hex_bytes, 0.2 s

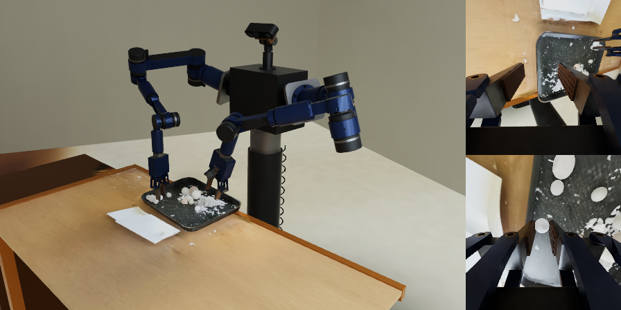R -312 771 1602, 0 100 -3, 58 2 82, 20. L -76 663 1409, -26 92 29, -62 -39 68, 49. Base. Camera 846, 0 34 94, 100 0 0

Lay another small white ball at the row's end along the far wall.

8C18537F57D88189A3D3180080080080080080055B800800800
